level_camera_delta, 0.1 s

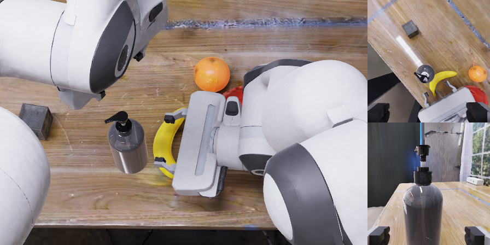R -34 1022 424, -95 25 19, 19 -1 98, 77. L -101 789 439, 0 100 0, 64 0 77, 76. Camera 1140, 0 91 41, 100 0 0

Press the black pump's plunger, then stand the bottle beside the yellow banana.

R513490490500498500501 L500500500500500500502
